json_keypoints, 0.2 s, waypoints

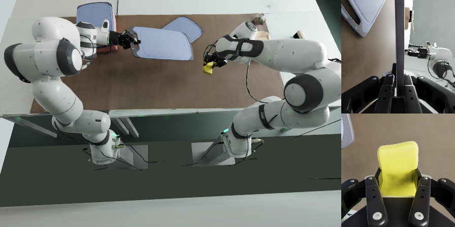R 380 -247 98, 7 38 -92, -16 -91 -39, 51. L 495 170 187, 0 -96 -28, 4 -28 96, 9. Camera -289 23 1041, 36 -2 -93, -4 -100 1
{"right": {"points": [371.4, -292.9, 209.0, 385.3, -214.9, 112.1, 374.2, -279.6, 84.6]}, "left": {"points": [495.4, 285.1, 220.1, 495.7, 165.8, 200.8, 494.5, 173.7, 173.2]}}

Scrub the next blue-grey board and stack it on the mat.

{"right": {"points": [368.3, -299.1, 213.8, 377.3, -240.2, 108.5, 372.7, -269.0, 96.7]}, "left": {"points": [558.2, 152.8, 157.4, 615.4, 47.1, 150.3, 613.8, 49.4, 130.5]}}
